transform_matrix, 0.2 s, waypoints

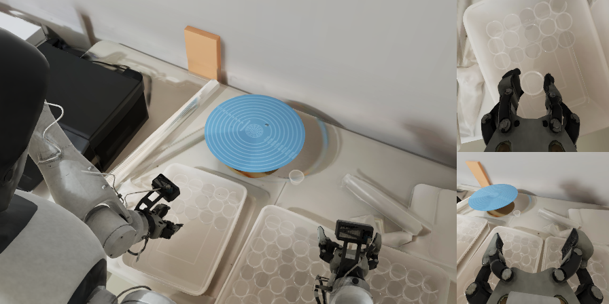R 439 -471 218, 94 24 -24, 24 -97 0, 120. L 351 -48 80, 62 -19 -76, -28 -96 1, 43. Camera -66 -405 1108, 54 25 -81, 41 -91 0
right matrix: 0.238 0.242 0.941 0.439 0.057 -0.970 0.235 -0.471 0.970 -0.002 -0.245 0.218; gripper: 0.120
left matrix: 0.730 -0.281 0.623 0.351 -0.209 -0.960 -0.189 -0.048 0.651 0.008 -0.759 0.080; gripper: 0.043

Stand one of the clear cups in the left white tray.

right matrix: 0.239 0.243 0.940 0.439 0.058 -0.970 0.236 -0.471 0.969 -0.002 -0.246 0.218
left matrix: 0.730 -0.281 0.623 0.345 -0.212 -0.960 -0.185 -0.048 0.650 0.003 -0.760 0.043; gripper: 0.036
